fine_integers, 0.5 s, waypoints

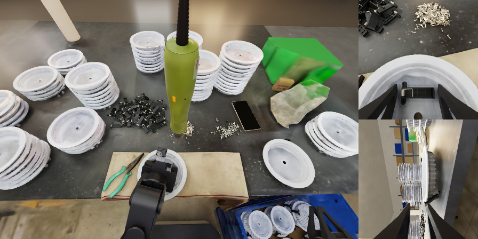R 295 -401 58, 100 -4 -1, -1 0 -100, 23. L 446 64 38, 68 -17 -72, -25 -97 0, 58. Camera 325 26 534, 53 -3 -85, -2 -100 2
29483,-40148,5784,-11979,12465,-12333,2331,44570,6429,3801,28069,-3572,11393,5825

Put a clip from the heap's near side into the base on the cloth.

29486,-40155,5778,-11980,12443,-12328,2446,45249,6791,8556,27186,-2852,12865,5993
